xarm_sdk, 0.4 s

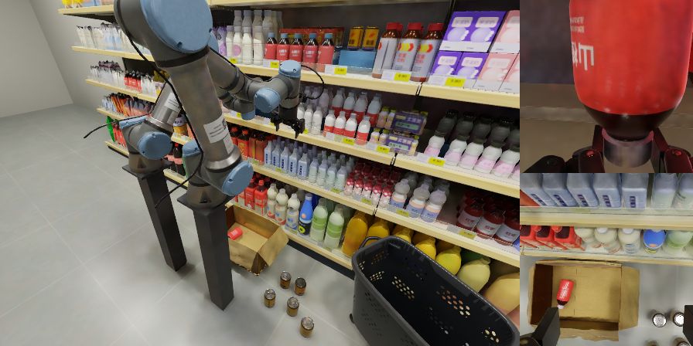R 390 -318 894, 36 17 -92, 10 -98 -15, 88. L 749 -59 1048, 99 -16 7, 16 99 0, 33. Camera -455 -775 1298, 69 49 -54, 58 -81 0
right.set_servo_cartesian([390.0, -318.3, 894.5, -170.9, -21.8, 2.5])
right.set_gripper_position(850)
left.set_servo_cartesian([748.5, -59.4, 1047.9, -0.2, 86.2, -9.2])
left.set_gripper_position(319)

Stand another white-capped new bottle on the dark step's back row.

right.set_servo_cartesian([372.9, -351.7, 872.6, -170.0, -6.0, -3.8])
right.set_gripper_position(846)
left.set_servo_cartesian([790.7, -60.6, 1039.7, -1.4, 86.1, -10.4])
left.set_gripper_position(4)
